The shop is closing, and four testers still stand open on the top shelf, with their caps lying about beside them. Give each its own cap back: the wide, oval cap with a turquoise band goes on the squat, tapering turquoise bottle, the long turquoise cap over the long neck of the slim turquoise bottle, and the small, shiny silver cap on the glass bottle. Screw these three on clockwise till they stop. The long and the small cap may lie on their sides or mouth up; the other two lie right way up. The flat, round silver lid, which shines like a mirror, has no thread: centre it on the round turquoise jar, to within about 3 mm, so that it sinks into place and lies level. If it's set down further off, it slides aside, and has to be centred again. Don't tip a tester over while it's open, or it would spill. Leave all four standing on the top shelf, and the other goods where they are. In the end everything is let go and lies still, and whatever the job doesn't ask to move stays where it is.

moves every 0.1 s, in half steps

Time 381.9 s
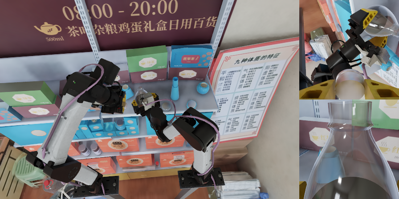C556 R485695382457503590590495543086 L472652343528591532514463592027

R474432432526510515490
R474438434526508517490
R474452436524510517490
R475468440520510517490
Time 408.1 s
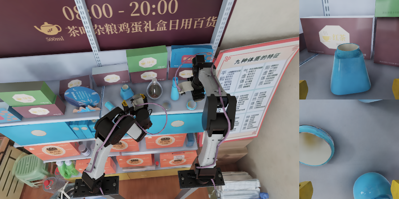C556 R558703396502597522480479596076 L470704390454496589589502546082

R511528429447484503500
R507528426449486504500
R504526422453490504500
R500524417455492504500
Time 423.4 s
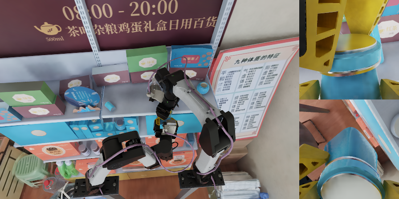C556 R516690356488599503558505582060 L516698353502495600599514498058

R500510498481632504500
R501510496481634504500
R499510492479636503500
R497510490477642505509 L496498501
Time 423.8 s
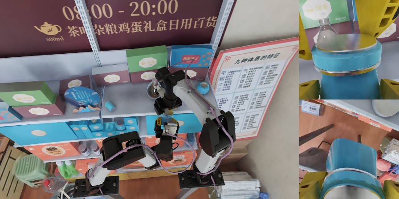C556 R516690359488599507593508537061 L517698353504495600599514496058

R498510484475642507500 L494498503
R501512474471636506495 L495498505
R502512468469632506495 L499500504
R500512470469630506495 L504500502
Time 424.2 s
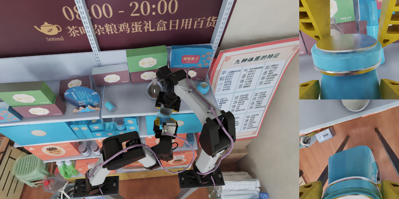C556 R517690361489599509595513472056 L515697353500495600599512500058

R497512463469630508495 L508500503
R494512465469628508495 L510502501499504504490
R490512465470626510495 L514502500499506504490
R486512466470626510495 L516502498499508506490
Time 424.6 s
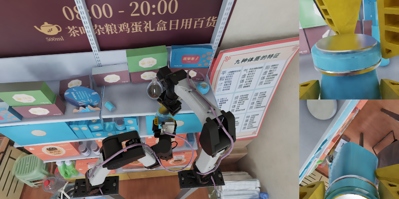C556 R519690360492599507561511421051 L513697354497495600599511503058

R486510470472626511495 L519502496499508506490
R481510471478592511495 L519502496499508506490
R477510475482558512495 L519502496499508504490
R473508478488530513495 L517500496499508504490
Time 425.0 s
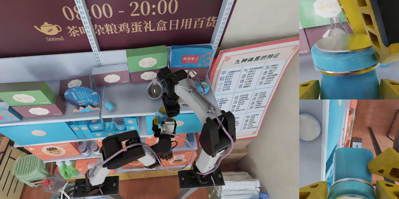C556 R521691359495600505523506403046 L513698354497495600599511503058

R470508480490516513495 L517500494499508504490
R470508480490506513495 L519500494499508504490
R470508480492502513495 L519500494499508504490
R468508482492500515495 L519500494499508504490
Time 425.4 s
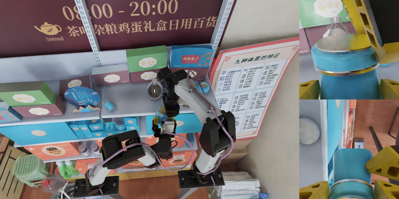C556 R521691359495600505518506402044 L513698354497495600599511504058

R468508482492500515509 L519500494499508504490
R468508482492500515500 L519500494499508504490
R468508482492500515500 L517500494499508504490
R468508482492498515500 L517500492499508504490
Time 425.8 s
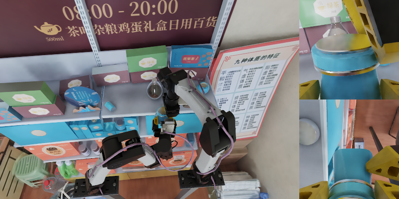C556 R521691359495600505517506402044 L513698354497496600599511504058

R468508482492498515500 L517498494499508504490
R468506482492498515500 L517498494499508504490
R483498490492498515514 L517500494499508504490
R498490500492498515507 L517498494501508504490
R502460500494496513500 L513498492501508504490
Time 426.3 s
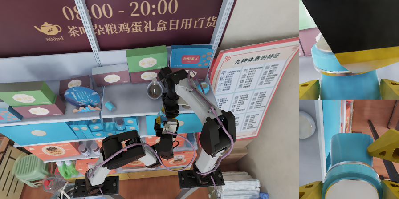C556 R520690358490599501516503401054 L517697354503495600599513498058

R514432504498496504500 L493502493
R512430503502494502500 L483508494498494502490
R538440501508494501500 L481524494495492505490
R569454499512494502500 L482542496492492513490
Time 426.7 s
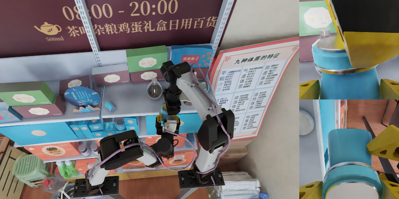C556 R521684357487599495515497401054 L519691354506491599600506494057

R577460500514494500500 L480548497492490517490
R589458501521492497500 L449550520490480515490
R598454502525492493500 L414556540489468511490
R611452502528492489500 L388560554489458509490
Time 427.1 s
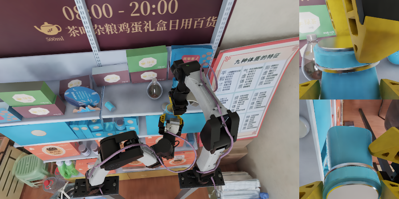C556 R526682357478597492516496401054 L523690353516488598599507484057

R600456503532462484500 L358562571487446506490
R591464497531464476500 L353568564483440508490
R586468491526472469500 L352572554481436508490
R587470481518488468500 L357570546481434508490
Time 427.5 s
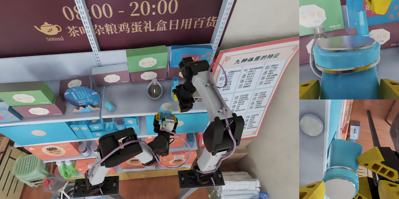C556 R533679359478598501527507404052 L513697359507494600599515494057

R561476478515462474500 L374536553490444497490
R530490484514430482500 L414492545502464482490
R521498491516406484500 L415486554507470479490
R500500500500500500500 L500500500500500500490
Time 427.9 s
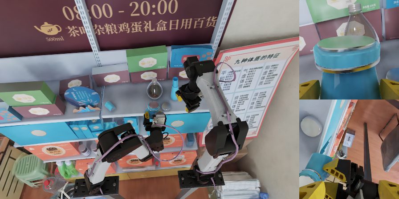C556 R537677358483598503548511413052 L501702365491498600598518510057

R500500500500500500500 L500500500500500500490
R500500500498508500500 L513498492
R504500501 L493492507503498494490
R506500501 L482488512505494491490
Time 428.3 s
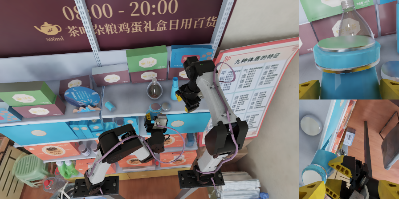C556 R536677358482598503547511412052 L503704363493500600597522507057

R506500501 L482486512505492491490
R508500501 L484484512505492489490
R508500501 L484484512505492489490
R506500501 L487484510505494489490
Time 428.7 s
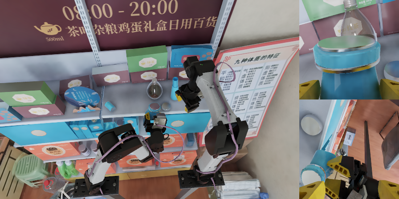C556 R536677358482598503547511412052 L502704364492499600597522508057

R504500499 L493484507505496491490
R506502499 L498488504505498493490
R506502499 L500490502503498494490
R504500499 L500494502
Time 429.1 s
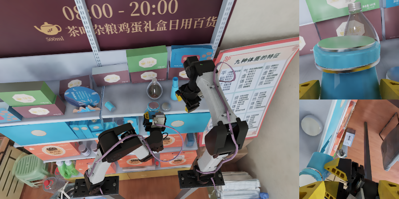C556 R536677358482598503548511413052 L501702364491498600598519509057

L502496502
hold
hold
hold
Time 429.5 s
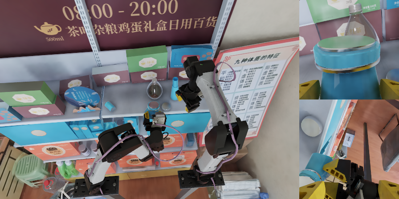C556 R537677358483598503548511413052 L501702365490497600598518510057

hold
hold
R504508501506492499521 L479502522500494500490
R510514501512484498521 L458502543501490496490
R514520504519476496511 L442504561501484494490
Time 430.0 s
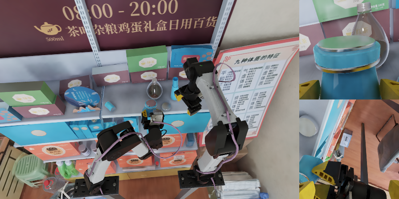C556 R537679357484599501552510415072 L496702369485497599597517516057

R515516512527472497500 L439504565501486494490
R515512522533470496500 L448506564501488494490
R517512526535470496500 L454508563501492494490
R511508528529478498500 L475508541
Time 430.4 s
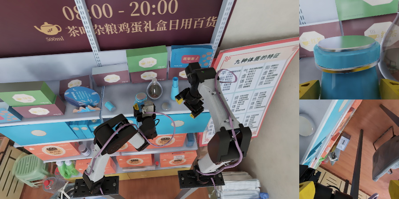C556 R539682356486599506562514423072 L486701378474497596596513526057

R512508530529478498500 L475510541501498496490
R512510530529476496500 L470510547501496494490
R515514526531474494500 L460508559501492494490
R515512526533472492500 L447508568501488492490
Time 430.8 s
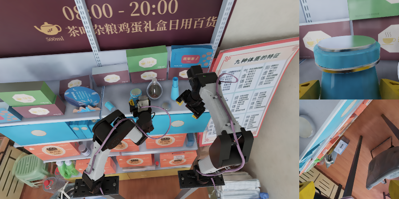C556 R542685356487598513572518433072 L477702388466497594594510534057

R516510530535470492500 L447508566501488494490
R516510532535470492500 L451510564501490494490
R518512535535470490500 L454516563501492494490
R518512535536468488500 L451520564501492494490
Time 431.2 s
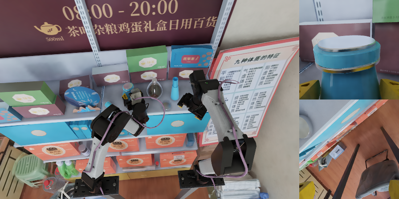C556 R544689356489597520582520446072 L467702398457496590590506544057

R516510534534470488500 L458520559501492494490
R518512537536466486500 L477528539
R521514537540462483500 L495536522
R523518537543460479500 L507544507
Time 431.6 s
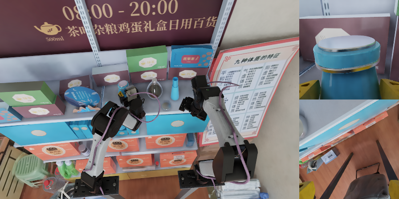C556 R548694357492596528591518463072 L460707405451498587587505549057

R525514539543458477500 L512544503502506498490
R517502540536470484500 L512524502504506497490
R515500542536472484500 L512510502504506497490
R513500540534474484500 L510508501
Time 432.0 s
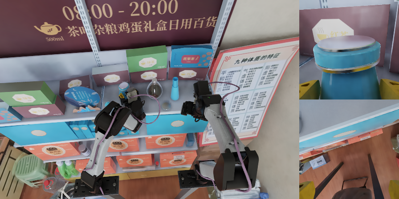C556 R550697358495593536597513480072 L461710405452497588587504548057

R514502536532474484500 L510508499
R512494534530482488500 L510508499
R510492535528484489500 L512508500
R510494534528484489500 L508508499
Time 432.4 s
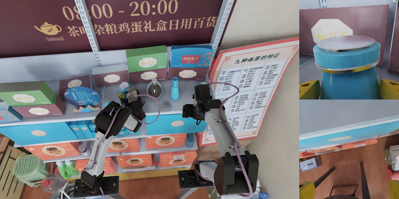C556 R552699359497591542599507491072 L461710405453497588588503547057

R512498532528484487500 L506508501
R512500530528484487500 L504506499
R510494530528486489500 L502506498
R506488531525490493500 L502506498
